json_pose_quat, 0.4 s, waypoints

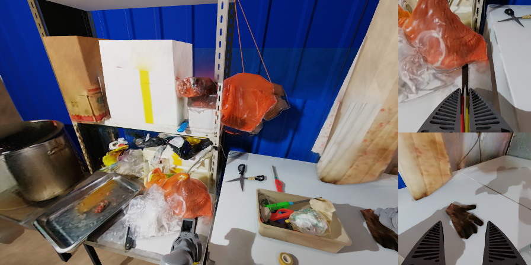R 378 -669 152, 42 -67 -62, -85 -53 1, 97. L 461 34 -28, 70 -11 -71, -16 -99 0, 16. Base. Camera 44 22 662, 90 -3 -44, -2 -100 1
{"right": {"position": [0.378, -0.669, 0.152], "rotation": [0.214, 0.788, -0.433, 0.383], "gripper": 0.097}, "left": {"position": [0.461, 0.034, -0.028], "rotation": [0.030, 0.921, -0.072, 0.382], "gripper": 0.016}, "base": [0.000, 0.000, 0.000]}

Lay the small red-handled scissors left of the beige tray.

{"left": {"position": [0.426, 0.039, -0.028], "rotation": [0.030, 0.921, -0.073, 0.381], "gripper": 0.008}}
